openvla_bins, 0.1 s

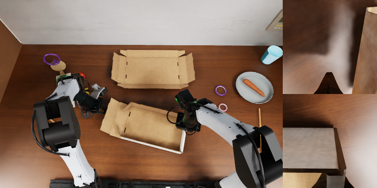R 202 154 852, 2 42 91, 97 22 -13, 9. L -175 86 883, 54 48 69, 80 -5 -60, 0. Camera 868, -1 -42 -91

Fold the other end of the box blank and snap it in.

128 128 128 128 128 128 3 134 127 121 127 130 127 34
